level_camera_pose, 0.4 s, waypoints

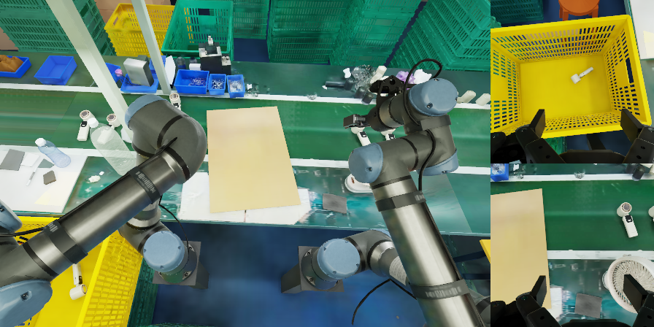R 389 602 514, 0 87 49, 100 1 -2, 88. L -606 643 51, -37 93 5, 13 0 99, 88. Camera 1023, 2 85 52, 100 -3 0
R597650378500587549600501498088 L348661263463593505513500599088

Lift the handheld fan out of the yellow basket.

L335680267477597510551503586088
